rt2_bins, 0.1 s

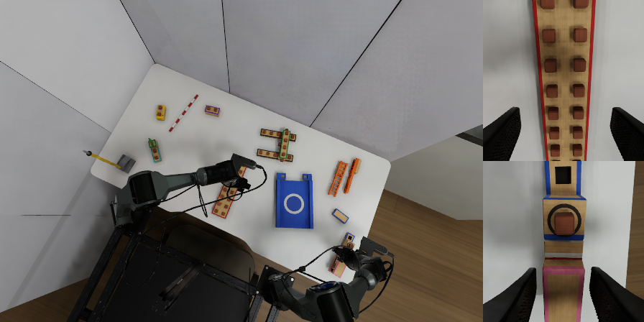R 201 -517 63, 2 2 -100, -11 -99 -2, 45. L 280 11 85, 1 0 -100, 2 -100 0, 77. Camera 153 -96 1151, 20 10 -97, 42 -91 0

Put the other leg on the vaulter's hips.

0 132 128 141 128 128 139 139 128 128 128 128 128 128 56
